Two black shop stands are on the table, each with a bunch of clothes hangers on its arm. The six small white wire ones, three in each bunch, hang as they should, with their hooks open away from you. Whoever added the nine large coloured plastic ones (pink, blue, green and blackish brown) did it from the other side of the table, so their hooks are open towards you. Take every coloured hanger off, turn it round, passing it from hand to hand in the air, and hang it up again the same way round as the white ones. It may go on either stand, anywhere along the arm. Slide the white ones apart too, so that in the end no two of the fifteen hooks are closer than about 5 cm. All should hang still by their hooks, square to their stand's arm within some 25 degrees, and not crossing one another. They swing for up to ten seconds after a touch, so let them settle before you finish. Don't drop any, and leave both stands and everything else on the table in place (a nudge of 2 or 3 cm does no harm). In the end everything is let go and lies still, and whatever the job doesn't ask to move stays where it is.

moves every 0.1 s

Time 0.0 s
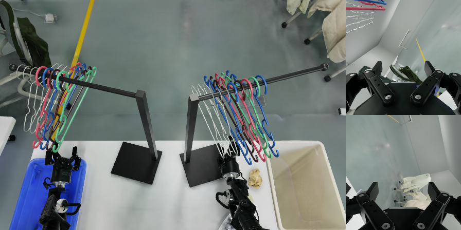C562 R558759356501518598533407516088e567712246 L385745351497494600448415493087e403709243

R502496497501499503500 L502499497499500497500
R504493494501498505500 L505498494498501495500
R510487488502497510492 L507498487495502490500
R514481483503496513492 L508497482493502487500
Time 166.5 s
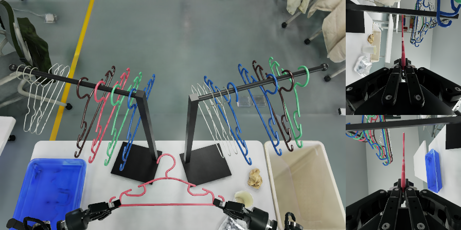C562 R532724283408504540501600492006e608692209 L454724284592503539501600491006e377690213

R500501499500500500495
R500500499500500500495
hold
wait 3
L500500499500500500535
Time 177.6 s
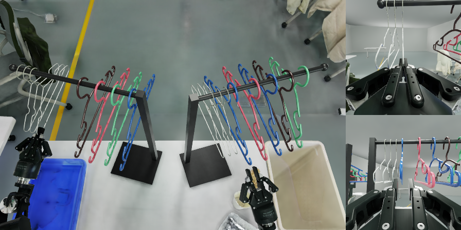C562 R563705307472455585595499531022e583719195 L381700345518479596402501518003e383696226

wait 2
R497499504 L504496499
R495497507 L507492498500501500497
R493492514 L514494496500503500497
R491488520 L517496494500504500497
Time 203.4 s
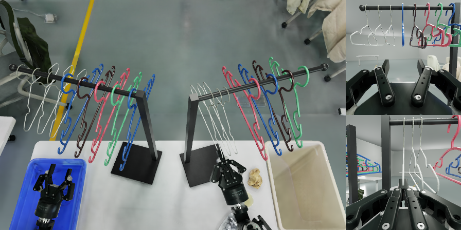C562 R538702322469473591595499532003e589715213 L400715315525469592403500526062e388707202

L497512492495500502518
L498511494495500501517
L498510494496500501512
L499507495497500501500
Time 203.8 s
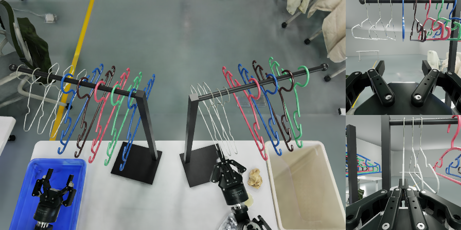C562 R538702322469473591595499532003e589715213 L399719312525475593403500526079e387706199

L499507496497500501500
L499506496497500501500
L498506496497500501500
L498506496497500501500
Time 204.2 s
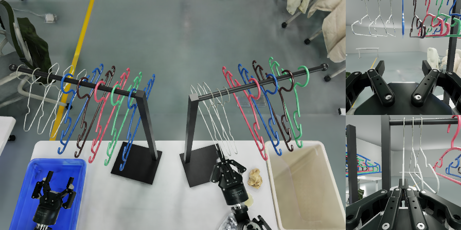C562 R538702322469473591595499532003e589715213 L399721311526478594403500526079e387705198

L499505497
L499503499
hold
hold
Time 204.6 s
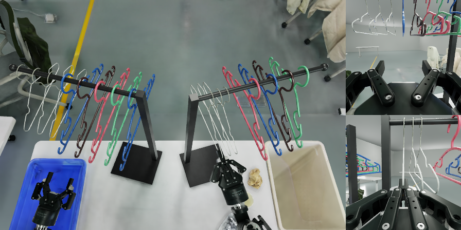C562 R538702322469473591595499532003e589715213 L398722310525479595403500526079e387704197

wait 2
R497496498
R494492497500501500498
R486491494500502500498
R479494492500503500498
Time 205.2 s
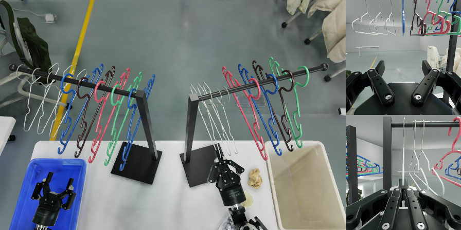C562 R535699321471474592596499529003e588717213 L398722310525480595403500526079e387704197

R480498492500503500498
R484501493
R491503496
R496504498
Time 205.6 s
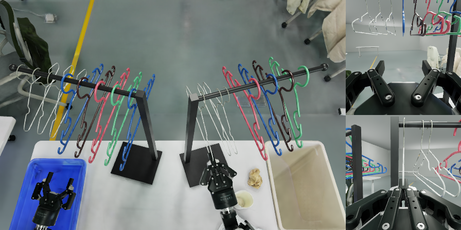C562 R530700319474474593596499527003e584719212 L398722310525480595403500526079e387704197

R499505499
R499505499
R499503499500500500520
R498501499500500500520e496503497
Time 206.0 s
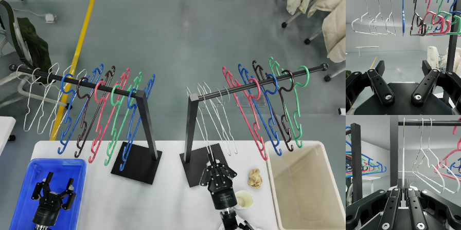C562 R530701319474474593596499527013e583719212 L398722310525480595403500526079e387704197

R498500499500500500515
hold
hold
hold
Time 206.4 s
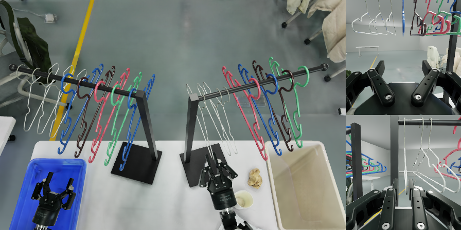C562 R530701319474474593596499527021e583720212 L398722310525480595403500526079e387704197

hold
hold
hold
R501501496
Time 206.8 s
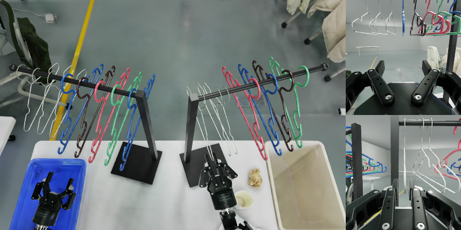C562 R530701319474474593596499527021e583720211 L398722310525480595403500526079e387704197

R503502493
R505506484
R505508476
R518510482499499500500
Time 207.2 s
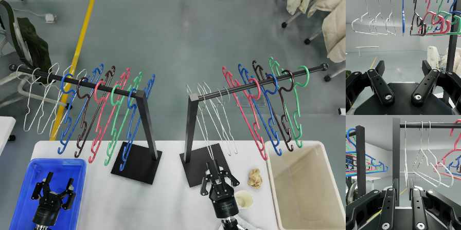C562 R532703312473473593596500528021e585719206 L398722310525480595403500526079e387704197

R531509492499498500500
R524506498
R522506502500499498500
R525503504
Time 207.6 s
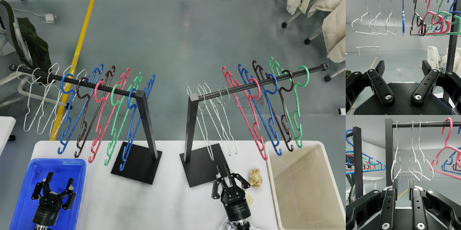C562 R541705311471473592595500530021e591714202 L398722310525480595403500526079e387704197

R528504506500499499500
R519503504
R516501505
R513499505501499500500
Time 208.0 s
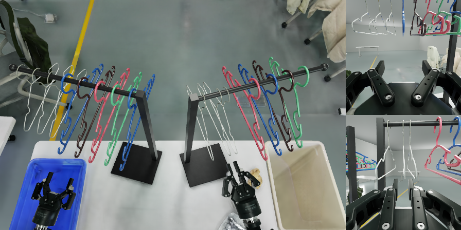C562 R548706313469473591595500532021e596710202 L398722310525480595403500526079e387704197

R512499506
R510499505
R508499504
R507499504
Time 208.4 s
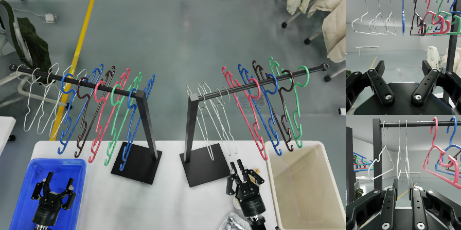C562 R551706314469473591595500532021e597709203 L398722310525480595403500526079e387704197

R507499504
R507498503
R507499503500499500500
R505499503
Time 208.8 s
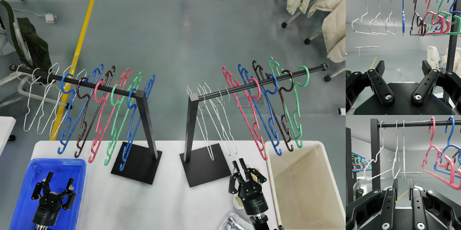C562 R553705315468473591594500533021e598708204 L398722310525480595403500526079e387704197

R503499502
R502499501
R502499501
R502499501
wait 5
R499499504
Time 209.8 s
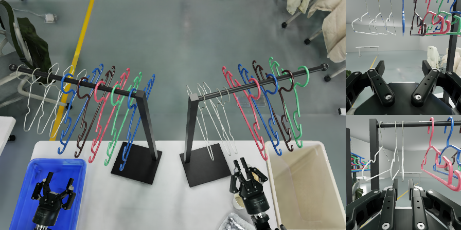C562 R554705316468473591594500533021e598708205 L398722310525480595403500526079e387704197

R498498508
R495496513
R494496514
R494495512
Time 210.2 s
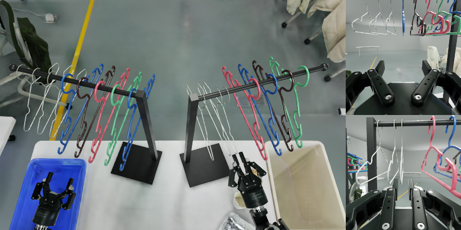C562 R553703320468473591594499533021e597709208 L398722310525480595403500526079e387704197

R495497508
R496498506
R496499506
R496499506
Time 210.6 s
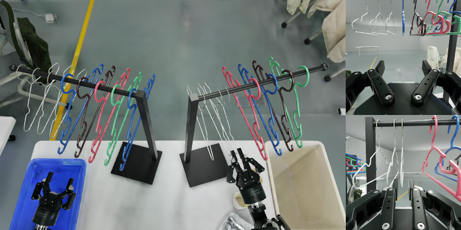C562 R552702323468473591594499533021e596709211 L398722310525480595403500526079e387704197

R497499506
R497499505
R497499505
R497500504
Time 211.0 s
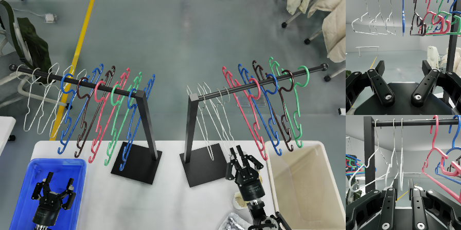C562 R551702325468473591594499533021e596710213 L398722310525480595403500526079e387704197

R497501502500500500479
R498501501500500500479
R499501500500500500489
hold
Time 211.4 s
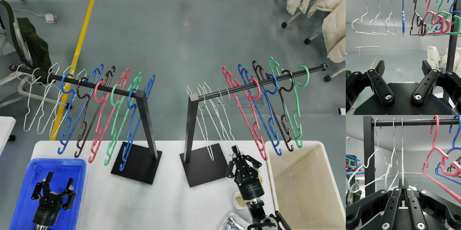C562 R551702326468473591594499533003e595710213 L398722310525480595403500526079e387704197

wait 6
R501497500
R502494501
R509492502500503500498
R515491502500506500498
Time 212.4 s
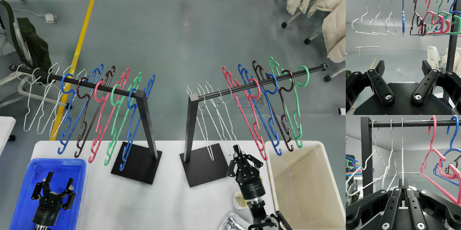C562 R553700326471473592595500530003e596709213 L398722310525480595403500526079e387704197

R513496501500505500498
R509500501500503500498
R505503501
R503503501
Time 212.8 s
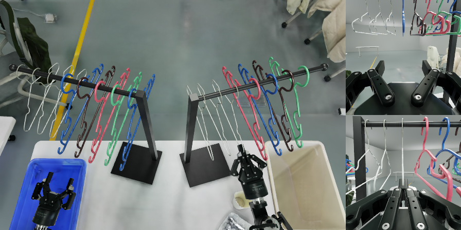C562 R556701326474473593596500526003e596709212 L398722310525480595403500526079e387704197

R501503500
R500503500
R500502500500500500520
R500501500500500500520
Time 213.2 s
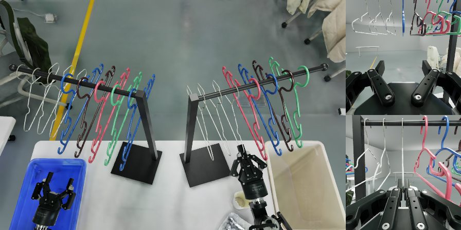C562 R556701326475473593596500526013e596710212 L398722310525480595403500526079e387704197

R500501500500500500515
hold
hold
hold
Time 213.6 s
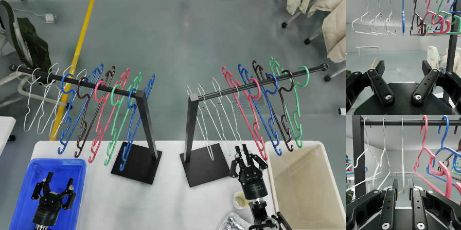C562 R556702327475473593596500526021e596710212 L398722310525480595403500526079e387704197

hold
hold
hold
R501501497
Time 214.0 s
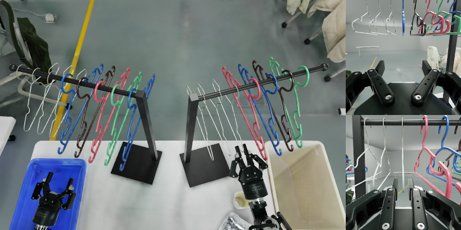C562 R556702326475473593596500526021e596710212 L398722310525480595403500526079e387704197

R502503493
R504502484
R507501477
R508511475499500500520
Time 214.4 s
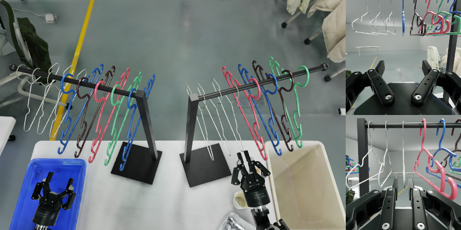C562 R558703320474473593596500527025e597708207 L398722310525480595403500526079e387704197

R508522476497500499520
R505517486497500499512
R504515489497500499525
R503515488498500499523
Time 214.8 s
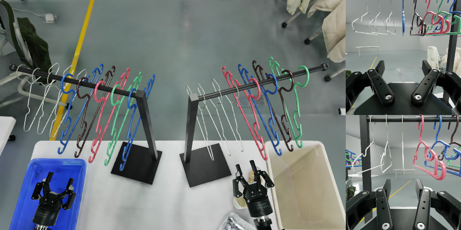C562 R560710313474476594596500527055e598707201 L398722310525480595403500526079e387704197

R503518487497500499515
R503514491
R503511493498500499517
R502510494499500499517
